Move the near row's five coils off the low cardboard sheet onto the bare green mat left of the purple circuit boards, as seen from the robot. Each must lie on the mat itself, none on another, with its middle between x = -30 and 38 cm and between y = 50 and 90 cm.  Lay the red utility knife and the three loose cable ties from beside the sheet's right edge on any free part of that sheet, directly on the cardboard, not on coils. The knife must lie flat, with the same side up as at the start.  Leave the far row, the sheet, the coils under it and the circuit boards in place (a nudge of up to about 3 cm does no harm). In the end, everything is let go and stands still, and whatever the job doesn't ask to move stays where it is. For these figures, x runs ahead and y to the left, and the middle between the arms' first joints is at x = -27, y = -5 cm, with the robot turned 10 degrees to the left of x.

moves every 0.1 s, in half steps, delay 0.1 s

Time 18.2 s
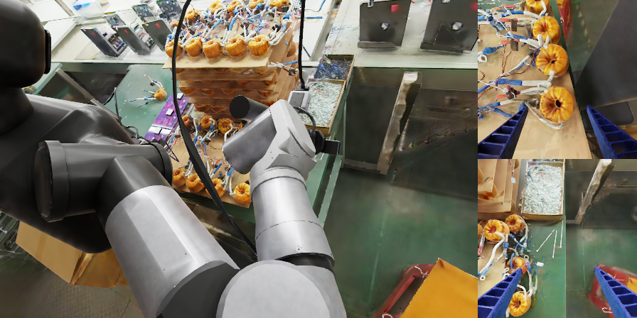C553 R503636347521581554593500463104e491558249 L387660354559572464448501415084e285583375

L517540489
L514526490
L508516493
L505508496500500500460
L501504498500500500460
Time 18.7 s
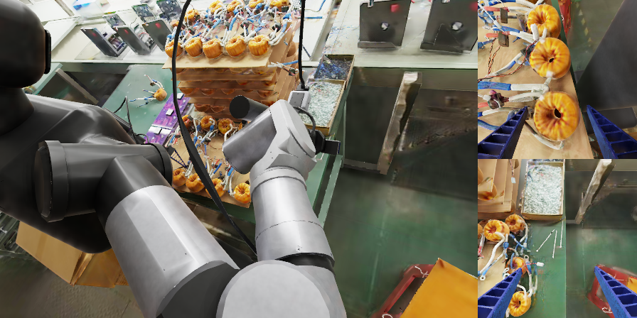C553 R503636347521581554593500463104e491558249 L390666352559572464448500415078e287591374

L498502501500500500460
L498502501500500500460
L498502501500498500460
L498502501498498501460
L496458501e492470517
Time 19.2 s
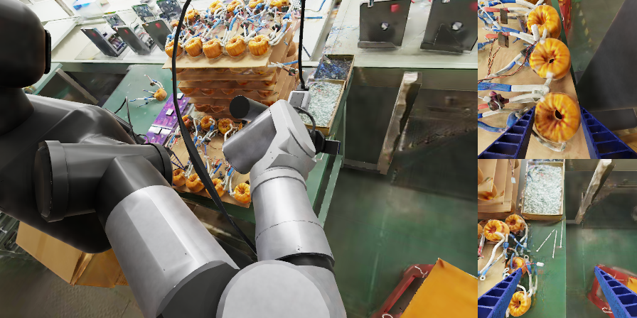C553 R503636347521581554593500463104e491558249 L390666352560572464448500414061e287588374

L494416502
L498402530503498497490
L495414554505494496490
L496428578508488498490
L500434584506486498490
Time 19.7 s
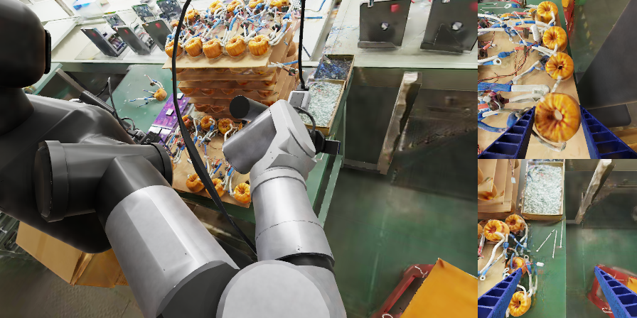C553 R503636347521581554593500463104e491558249 L387647361561573468453500412061e284575379

L501462554506490498490
L504488522
hold
hold
hold
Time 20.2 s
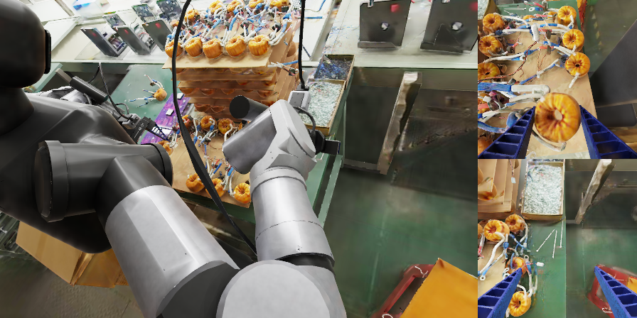C553 R503636347521581554593500463104e491558249 L387642368562573472457502410061e282568379

L498502513498496501490e497500497
L486512552496482501490e490500488
L468526601493466504490e482500476
L442534640492452507490e478498467
L415536663493442506490e473494460
L392530664495440506490e473488460
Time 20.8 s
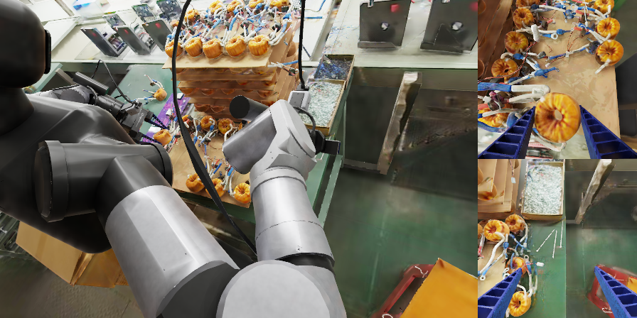C553 R503636347521581554593500463104e491558249 L379647390566573485482496402061e279568375

L380522650498444507490e478484463
L392512620502454506490e483486472
L426504574501472504490e490490482
L467500529501488502490e496496493
L494498508
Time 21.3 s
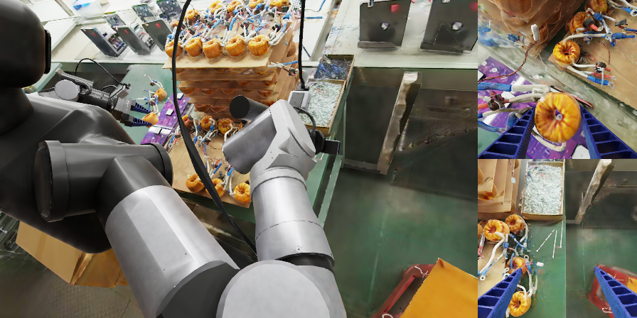C553 R503636347521581554593500463104e491558249 L355651419564576510521495402061e275565367

hold
hold
L501498502
L501498502
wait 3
L494500514502496499490e500506500
L475506549502484501490e502514499
L447512595507466504490e502522499
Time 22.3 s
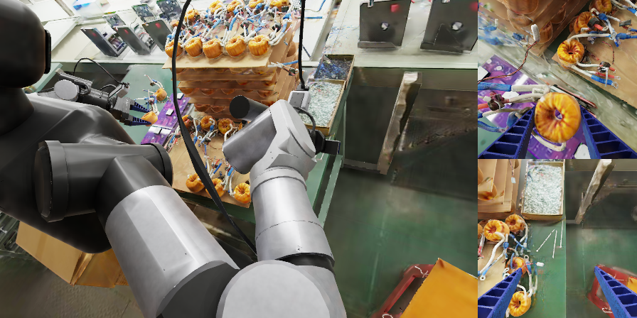C553 R503636347521581554593500463104e491558249 L353652423564576514526496403061e275567367

L418514633510452505490e504530499
L389514652512440505490e506538500
L360516661511430503490e510544499
L336518649511424501490e513548500
L317522629510420499490e517550501
